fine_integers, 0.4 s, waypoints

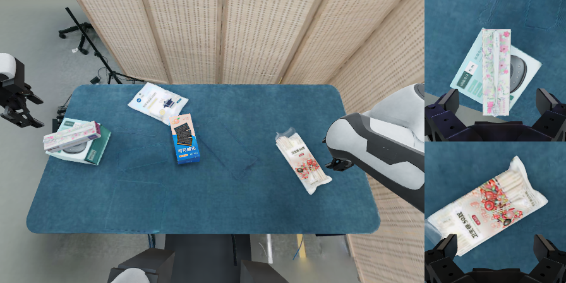R 518 -382 173, 0 0 -100, -100 2 0, 85. L 513 580 277, 1 -1 -100, -88 -47 -1, 85. Camera 276 -4 766, 38 4 -92, 11 -99 0
51839,-38169,17268,-21975,22446,57,8474,51281,58031,27724,26902,-16180,262,8480

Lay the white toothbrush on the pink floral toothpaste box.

51826,-38169,17274,-21973,22449,81,8489,51328,58282,27427,26918,-16201,26,8458
